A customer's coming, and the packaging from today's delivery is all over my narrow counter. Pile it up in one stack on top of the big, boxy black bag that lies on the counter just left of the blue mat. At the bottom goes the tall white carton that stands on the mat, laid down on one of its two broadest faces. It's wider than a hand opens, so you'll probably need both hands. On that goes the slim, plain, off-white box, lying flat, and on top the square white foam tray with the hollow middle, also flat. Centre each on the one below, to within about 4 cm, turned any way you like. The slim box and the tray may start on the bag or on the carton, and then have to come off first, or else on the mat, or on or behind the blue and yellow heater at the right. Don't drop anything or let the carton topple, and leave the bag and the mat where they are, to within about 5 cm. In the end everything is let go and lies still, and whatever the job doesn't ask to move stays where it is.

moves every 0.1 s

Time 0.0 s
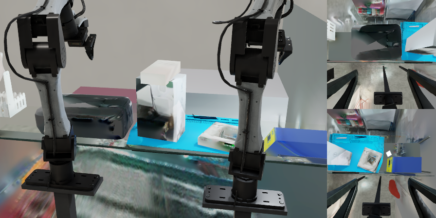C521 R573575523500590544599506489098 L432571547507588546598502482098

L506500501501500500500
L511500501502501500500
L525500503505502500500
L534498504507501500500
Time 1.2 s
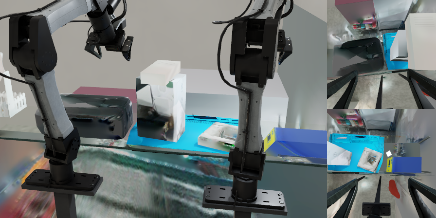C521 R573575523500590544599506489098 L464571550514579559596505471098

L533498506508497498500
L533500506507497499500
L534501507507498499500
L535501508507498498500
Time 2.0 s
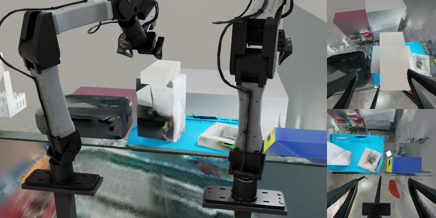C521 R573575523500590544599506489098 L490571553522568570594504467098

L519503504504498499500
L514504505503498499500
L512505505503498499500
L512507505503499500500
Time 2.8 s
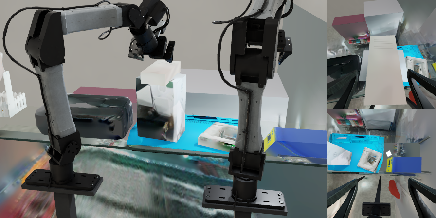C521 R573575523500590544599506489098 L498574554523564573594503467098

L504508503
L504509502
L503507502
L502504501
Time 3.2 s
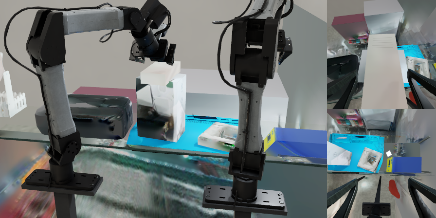C521 R573575523500590544599506489098 L499576555523564573594503467098

L502501501
L502501501
L502500501
hold
hold
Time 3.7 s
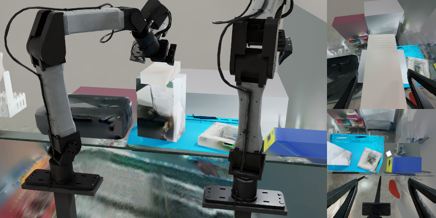C521 R573575523500590544599506489098 L499576555523564573595504468098

hold
hold
hold
hold
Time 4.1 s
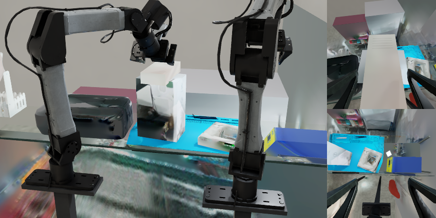C521 R573575523500590544599506489098 L499576555522564574595504468098

L500503500
L500505500
L499509500
L499509500
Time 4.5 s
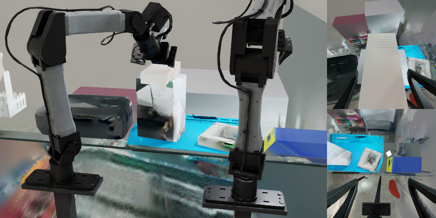C521 R573575523500590544599506489098 L499579555522564574595504468098

L499507499
L498505499
L499504499
L498504499
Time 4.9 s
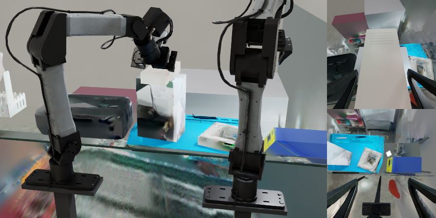C521 R573575523500590544599506489098 L499582555522564573595504468098

L498502499
L498501498
L498498498
L498496498
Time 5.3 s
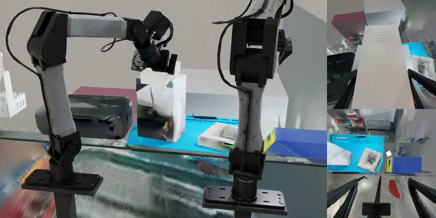C521 R573575523500590544599506489098 L499585555521565573595505468098

L499493499
L499493499
L499493499
L499493499
L499493499
L499494499
L499494499
L499495499
L499497499
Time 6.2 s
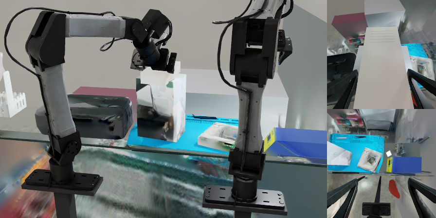C521 R573575523500590544599506489098 L499583555522564574595504468098

hold
hold
L500504500
L501507500
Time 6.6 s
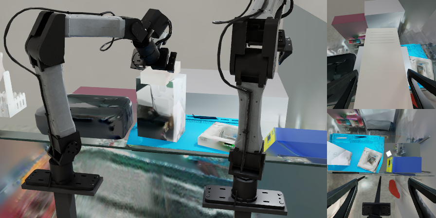C521 R573575523500590544599506489098 L499583555523563574595503468098

L500511500
L499512499
L499512499
L499511499
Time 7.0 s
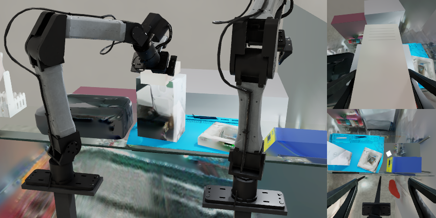C521 R573575523500590544599506489098 L499586555523563574595504468098

L499511499
L499511499
L499508498
L499505498
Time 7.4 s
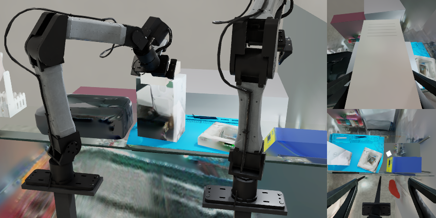C521 R573575523500590544599506489098 L499588555522564574595504468098

L500503499
L500502499
L500502499
L500502499
hold
L499501500500500500467
L499501500500500500467
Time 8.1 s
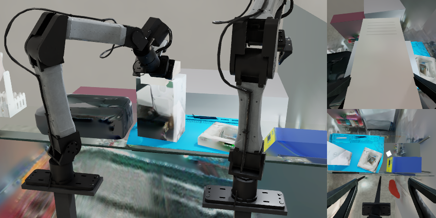C521 R573575523500590544599506489098 L499589555522564574595504468084

L500500500500500500481
L500500500500500500483
L500500500500499500483
L500500500500500500483
L500498501
L500495501
L501487501
L501478501
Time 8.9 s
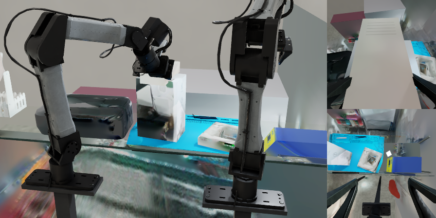C521 R573575523500590544599506489098 L499589554522565573595505468082

L502466502
L504457504502500498490
L507458506503500496490
L507465506503500496490
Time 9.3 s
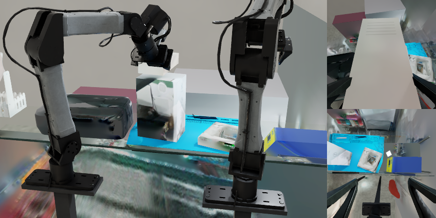C521 R573575523500590544599506489098 L498579554521565573595505468082

L506480505502500498490
L506488505
L506490505
L506490505
L506489505
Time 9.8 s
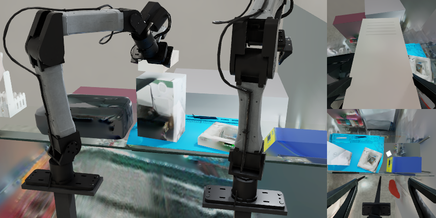C521 R573575523500590544599506489098 L498578554521565573595505468082

L506489505
L504491504
L502495502
L501498501
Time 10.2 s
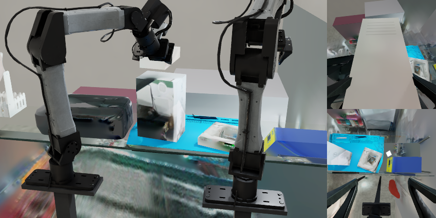C521 R573575523500590544599506489098 L499575555522564574595504468082

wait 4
L494499501
L488499502
L474500503
L461500503
L462500501
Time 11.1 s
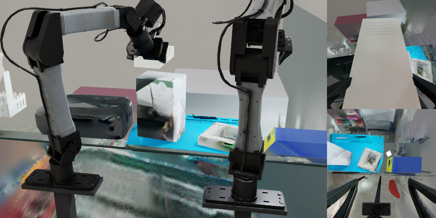C521 R573575523500590544599506489098 L492575557521564574595503470082

L463501499
L463506499500504501490
L457510500499504502490
L455508499499505502490
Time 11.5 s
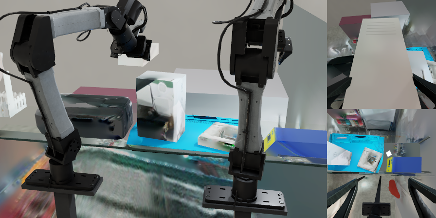C521 R573575523500590544599506489098 L479574559520563575596503472082

L457506498499506501490
L459507498499507501490
L461508497499508501490
L463510497498508501490
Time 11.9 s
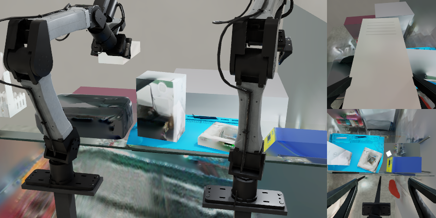C521 R573575523500590544599506489098 L462573562518562576596504474082

L464510497498508501490
L465510496498509501490
L465511495498509501490
L466511494499510500490
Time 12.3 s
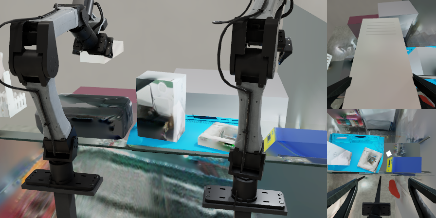C521 R573575523500590544599506489098 L446573564517563576597505474082

L468510494499510499490
L469510495499510499490
L470509496499510499490
L470508499499510499490
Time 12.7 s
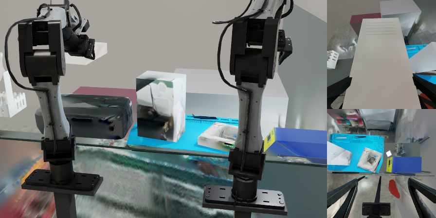C521 R573575523500590544599506489098 L431575564517564574596504474082

L469505501500510499490
L469497504503510499490
L469493504504510499490
L470493504504510498490
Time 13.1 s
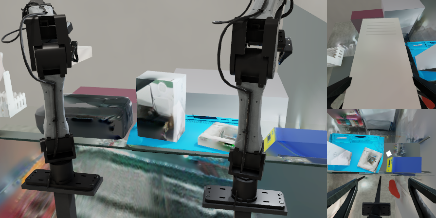C521 R573575523500590544599506489098 L417576565518567573596504473082

L470494504504510498490
L469495505505510498490
L468494505505510499490
L468494505505509499490
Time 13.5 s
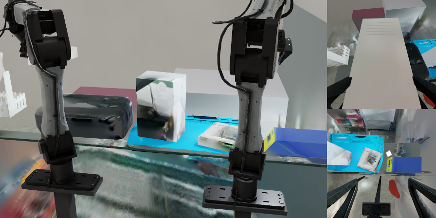C521 R573575523500590544599506489098 L402577567519567571596503471082

L468495506505509499490
L467496506506508498490
L468497506506508498490
L469504505506508498490
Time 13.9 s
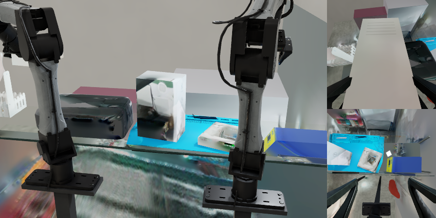C521 R573575523500590544599506489098 L388578569520568571595504469082

L471509505506508498490
L475512504505507497490
L481519503505506497490
L485525503506506497490
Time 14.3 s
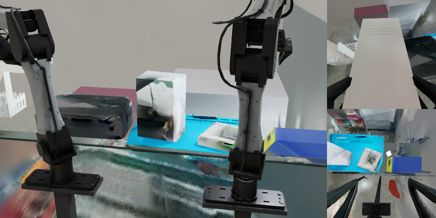C521 R573575523500590544599506489098 L377584571520567571594506468082

L488528503506506497490
L492540500503505494490
L495548499502505493490
L496550498502504493490
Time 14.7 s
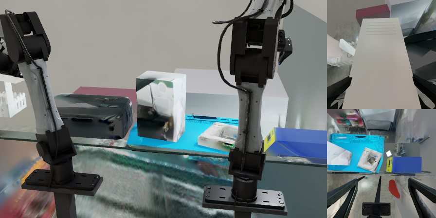C521 R573575523500590544599506489098 L371594572520566572594509466082

L497549497502504493490
L497548496502504492490
L498549496502504492490
L498549496502504492490
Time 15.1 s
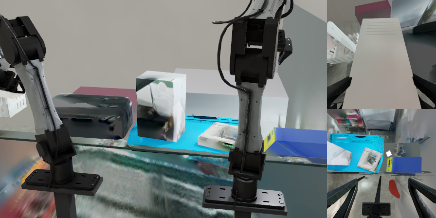C521 R573575523500590544599506489098 L366609573520567572594509466082

L499549496502504492490
L499548496503504493490
L500548495503503493490
L501548494503503492490
